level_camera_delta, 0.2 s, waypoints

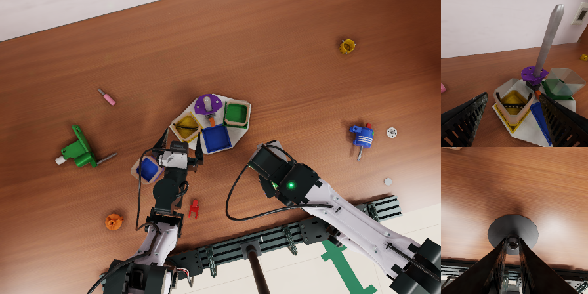R 154 829 -47, 0 100 0, 93 0 38, 20. L -98 789 67, 13 26 96, 99 -1 -13, 83. Camera 888, 0 100 4, 100 0 0

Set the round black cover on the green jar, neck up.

R445427577501523502489 L500500500500499500501
